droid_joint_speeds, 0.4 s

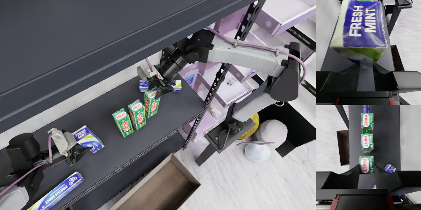R joints 31 81 74 -50 -38 -48, 243 -157 208, 6 76 -65, 100 -1 8, 37. L joints -26 84 41 6 56 37, 253 132 115, 4 -94 -34, -100 -1 -8, 33. Camera -60 40 795, 38 -27 -88, -58 -81 0

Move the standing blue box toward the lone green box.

[0.00, 0.05, -0.01, 0.01, 0.00, 0.00, 1.00, 0.00, 0.04, 0.00, 0.00, 0.00, 0.00, 1.00]
